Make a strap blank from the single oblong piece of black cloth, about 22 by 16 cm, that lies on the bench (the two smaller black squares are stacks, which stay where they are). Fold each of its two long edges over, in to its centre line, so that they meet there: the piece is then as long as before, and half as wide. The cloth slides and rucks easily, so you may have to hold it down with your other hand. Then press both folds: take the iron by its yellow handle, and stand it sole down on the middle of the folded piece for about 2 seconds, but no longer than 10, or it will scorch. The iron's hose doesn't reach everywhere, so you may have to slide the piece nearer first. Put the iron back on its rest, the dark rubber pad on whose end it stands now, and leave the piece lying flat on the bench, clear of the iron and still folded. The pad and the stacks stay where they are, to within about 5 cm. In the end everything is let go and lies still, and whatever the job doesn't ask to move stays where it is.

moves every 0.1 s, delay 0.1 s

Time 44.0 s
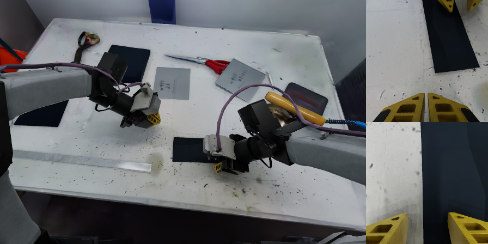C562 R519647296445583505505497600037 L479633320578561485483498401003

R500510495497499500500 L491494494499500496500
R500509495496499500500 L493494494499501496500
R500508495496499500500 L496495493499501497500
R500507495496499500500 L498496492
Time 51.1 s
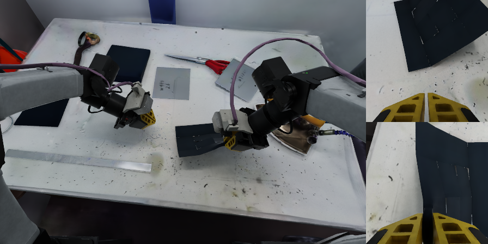C562 R524625298446584490487503599009 L476631319581557485484497401003

R493517493503513502492 L525500498502500508500
R494515500504514501492 L528497500503499509500
R494513504504514501492 L524494507504497509500
R494516500503513500492 L523492510505496509500
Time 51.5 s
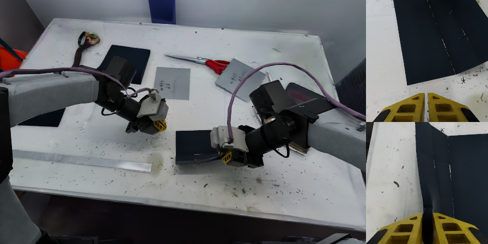C562 R522632293445583496498503600009 L484633315575563481481494402003

R496510502503510500492 L519492510505497506500
R496507505503509500492 L516494508504497506500
R497505506504508500492 L513494509504497506500
R498506503503507500492 L514494509504498505500
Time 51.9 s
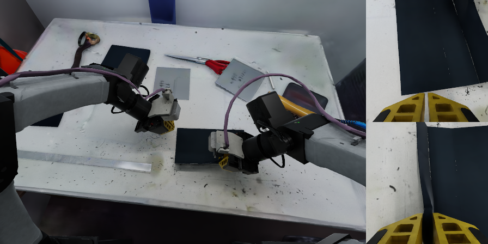C562 R521636292445583501507503600009 L490633315571568483482494402003

R498505502502506500492 L514495507504498504500
R498504503502505500492 L512498505503498504500
R498504503502505500492 L510499506502498505500
R499505501502505500492 L511498508503498504500
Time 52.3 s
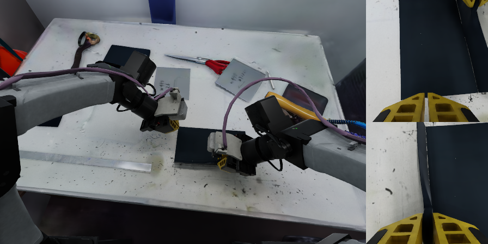C562 R521638292445583504511502599009 L493632315568571485483495402003

R499505500502505500492 L511497508503499504500
R499503501502504500492 L508501506501499503500
R500503501502503499492 L505503505501499503500
R500502502 L503505505
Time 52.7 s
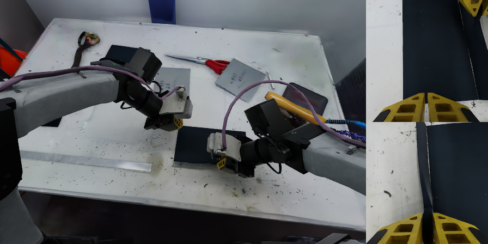C562 R520639292444583506514502599009 L496630316567573487483498401003

R501503501 L502505504
R501503501 L502505504
R501502500 L503505504
R501502500 L503504504
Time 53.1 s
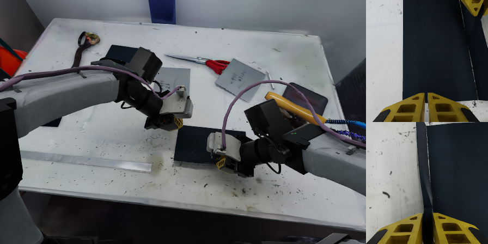C562 R520639292444583507514501599009 L496630316566574487484498401003

R501502500 L502503503
R501502500
R501502501
R501502500
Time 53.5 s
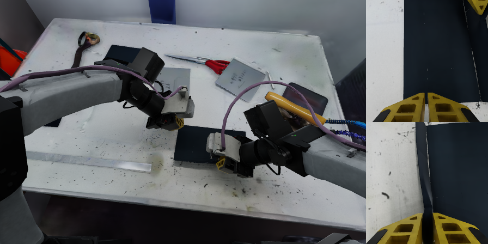C562 R520639292445583508515500599009 L496631317566574487484497401003

R501502500
R501502500
R501502500
R501502500500497500492 L506511495499499500500
R501503499500495500492 L513522491
R501503499499495500492 L512521491
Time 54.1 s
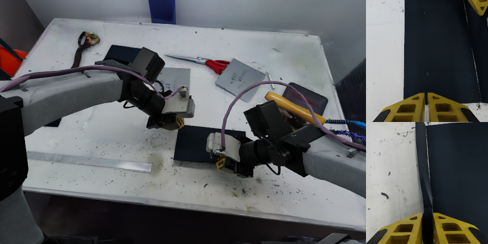C562 R520639292445583509515500599009 L497632317566574488484498401003

R501503499499496500492 L511526489499498500500
R500502499498497500492 L510524493501497500500
R500502499498497499492 L510523494501497499500
R501502499 L508517496
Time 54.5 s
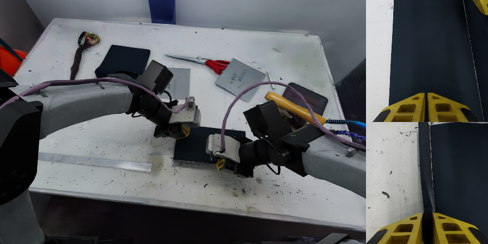C562 R520639292444583507512499599009 L501639313565575487485496401003

L504516499
R499495502 L500515501
R496492503502500503492 L499513501
R496493503502500503492 L498514499
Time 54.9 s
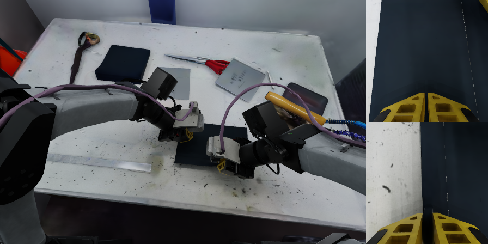C562 R521641291447584505510501599009 L503643313566574488486497401003

R497495501 L498513499
R497495501 L498511498
R498495501 L496512497
R499496501 L494512495
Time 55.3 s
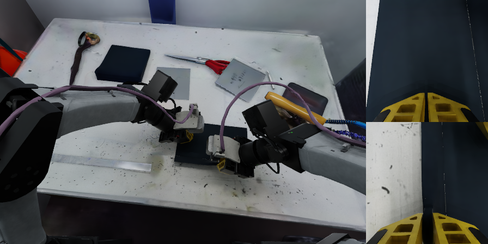C562 R521641292446584505510501599009 L503645313566574489486497401003

R500497500 L493513494
L493511495
L495508497
R501502498 L496505498
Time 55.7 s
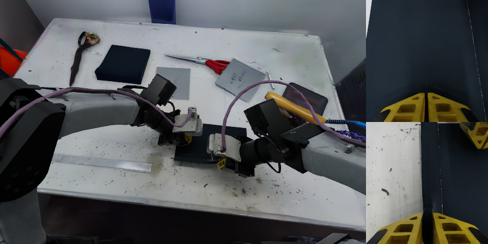C562 R521639292445583506511500599009 L503647312566574488486497401003

R501502498 L496506497
R500502498 L495505497
R500502498 L495505497
R501502498 L495505497
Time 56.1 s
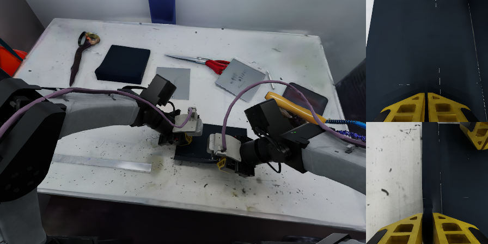C562 R521639292445583506511500599009 L503647312567574489486498401003

R500502498 L496505496
L495505496
L495505497499499503500
L496504498499499503500
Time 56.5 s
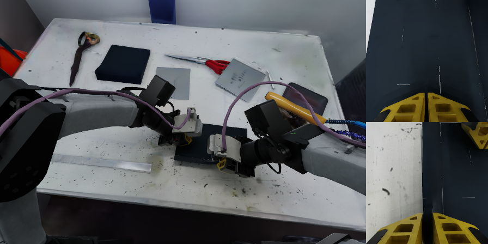C562 R521640292444583506511500599009 L503647312568572489486499401003

L496504498499499503500
L496504498499499503500
L496504498
L496504498
L496504498
L496504498
L497503498
L497503498
L497503498
L497503498
